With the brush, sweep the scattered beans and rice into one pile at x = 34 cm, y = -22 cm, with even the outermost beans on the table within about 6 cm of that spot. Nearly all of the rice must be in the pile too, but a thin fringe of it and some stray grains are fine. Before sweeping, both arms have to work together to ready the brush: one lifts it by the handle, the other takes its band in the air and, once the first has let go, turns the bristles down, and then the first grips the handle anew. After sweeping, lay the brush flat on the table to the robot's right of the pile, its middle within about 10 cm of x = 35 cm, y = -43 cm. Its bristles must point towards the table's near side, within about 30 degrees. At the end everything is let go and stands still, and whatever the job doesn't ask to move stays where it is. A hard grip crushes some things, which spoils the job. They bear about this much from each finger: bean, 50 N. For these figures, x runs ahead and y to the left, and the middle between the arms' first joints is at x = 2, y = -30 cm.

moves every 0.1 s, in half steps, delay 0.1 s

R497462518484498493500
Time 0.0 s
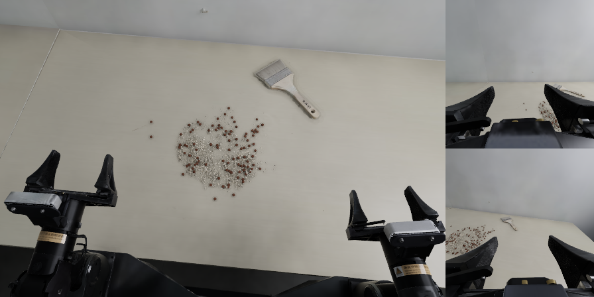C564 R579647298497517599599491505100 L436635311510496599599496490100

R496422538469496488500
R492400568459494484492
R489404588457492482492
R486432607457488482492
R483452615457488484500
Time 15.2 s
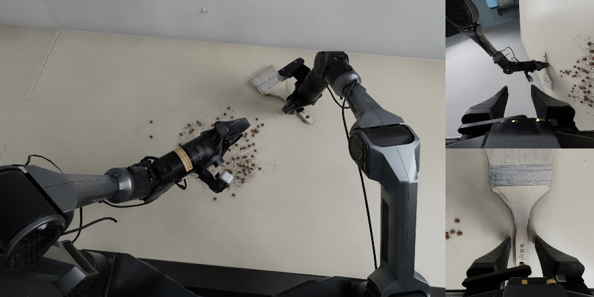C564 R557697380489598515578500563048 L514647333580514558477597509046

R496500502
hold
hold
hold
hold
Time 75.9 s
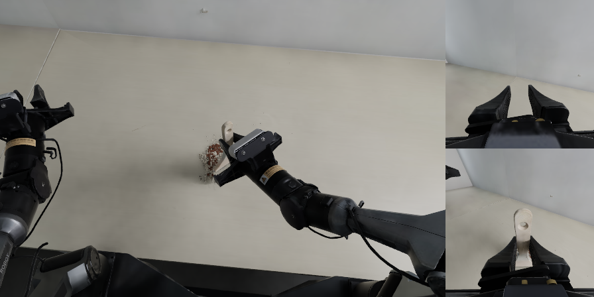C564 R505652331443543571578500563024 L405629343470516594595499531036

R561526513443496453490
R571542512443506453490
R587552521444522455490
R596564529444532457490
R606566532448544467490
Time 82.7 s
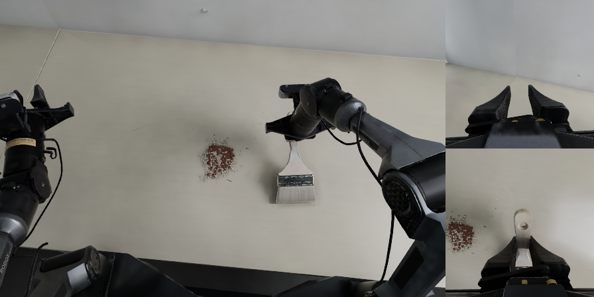C564 R547683345499599511600500506024 L405629343470516594595499531036

R501566510486500499490
R499558510
R499562510
R499556510
R500546508
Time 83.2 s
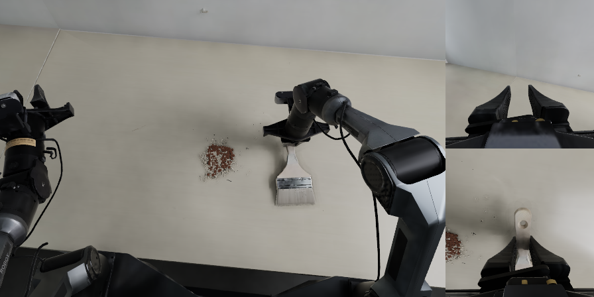C564 R548694346500600502600500506024 L405629343470516594595499531036

R500530506
R500520504
R502514504
R502512504
R500512504
R502512504
R500512502
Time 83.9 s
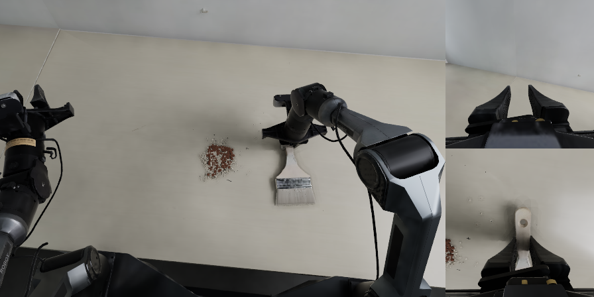C564 R547696347500600502600500506024 L405629343470516594595499531036

R500508502
R500506502
hold
hold
hold
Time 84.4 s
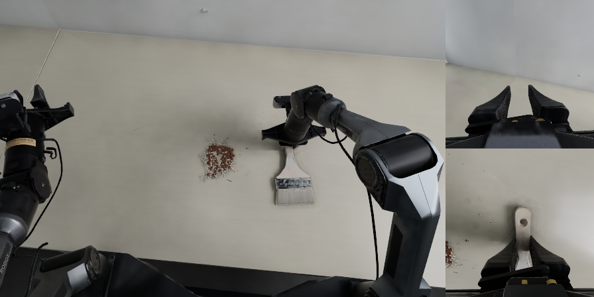C564 R547697347500600503600500506024 L405629343470516594595499531036

R500498500502500500528
R500498500502500500528
R500498500500500500522
R502498492
R504498492
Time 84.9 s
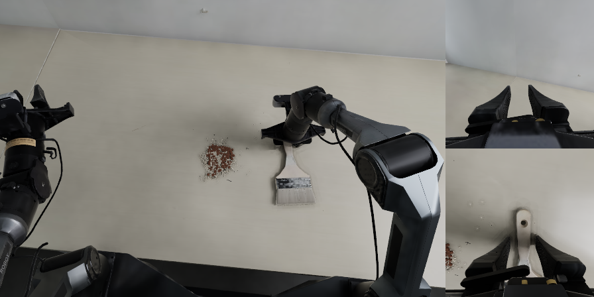C564 R547698348499600506600501506050 L405629343470516594595499531036

R502498492
R502498494
R504462494506500498500
R506424492514500499500
R513394491522500501500
R514380493528498502500
R525386483528498502500
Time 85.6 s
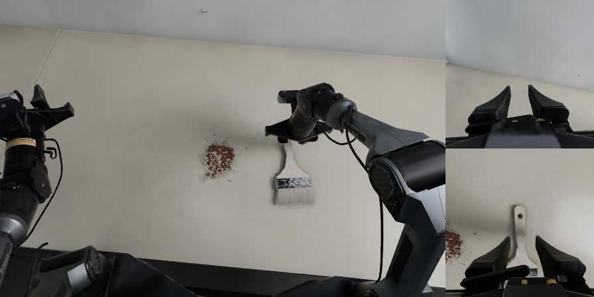C564 R549685346499599514600500506050 L405629343470516594595499531036

R531392478528498502500
R523426483518500501500
R512460497512500501500
R504484502506500500500
R502492502
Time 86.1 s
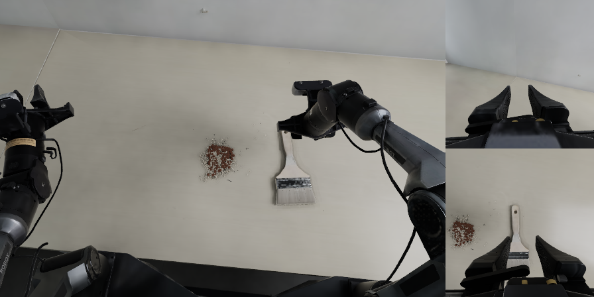C564 R553672343499597523600500506050 L405629343470516594595499531036

R502490504
R502490504
R500490504
R500492504
R500496504
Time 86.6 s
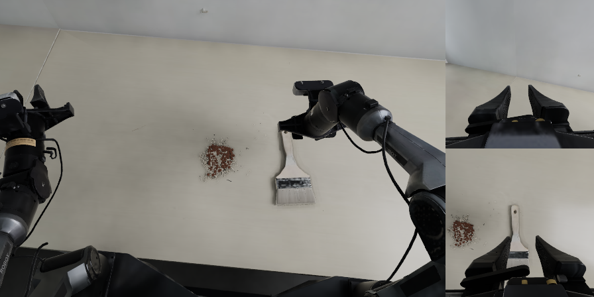C564 R553671343499597524600500506050 L405629343470516594595499531036

hold
hold
hold
hold
hold
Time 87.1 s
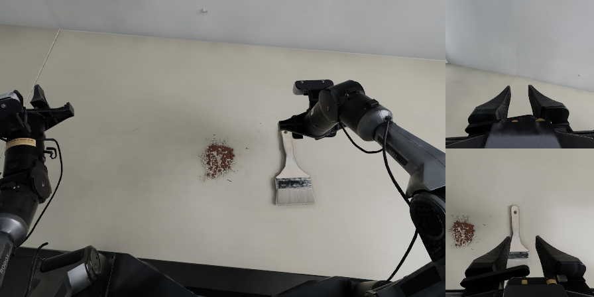C564 R553671343498597524600500506050 L405629343470516594595499531036

hold
hold
hold
hold
hold
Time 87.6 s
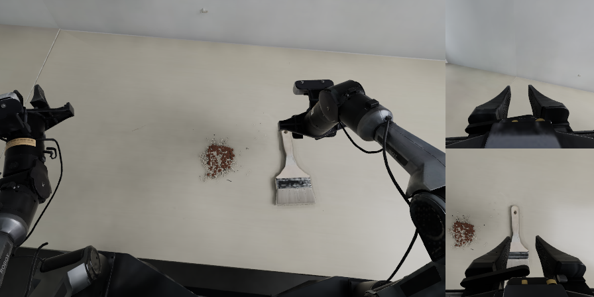C564 R553671343498597524600500506050 L405629343470516594595499531036

hold
hold
hold
hold
hold
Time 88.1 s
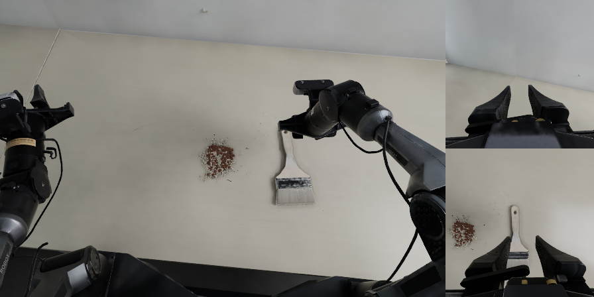C564 R553671343498597524600500506050 L405629343470516594595499531036

done
